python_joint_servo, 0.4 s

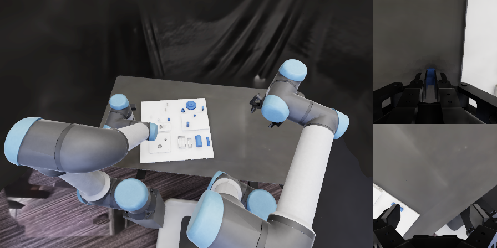R joints -204 -116 116 -90 -89 18, 334 -250 306, 0 2 -100, -68 -73 -1, 85. L joints -184 -87 142 -145 -90 -14, 355 359 30, 0 0 -100, 17 -99 0, 9. Camera -151 37 1080, 48 3 -87, 8 -100 1
right.servo_j([-3.564, -2.026, 2.030, -1.570, -1.556, 0.320])
right.gripper.move(0.085)
left.servo_j([-3.210, -1.519, 2.483, -2.535, -1.566, -0.240])
left.gripper.move(0.009)

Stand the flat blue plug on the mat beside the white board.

left.servo_j([-3.210, -1.522, 2.484, -2.531, -1.566, -0.241])
left.gripper.move(0.026)
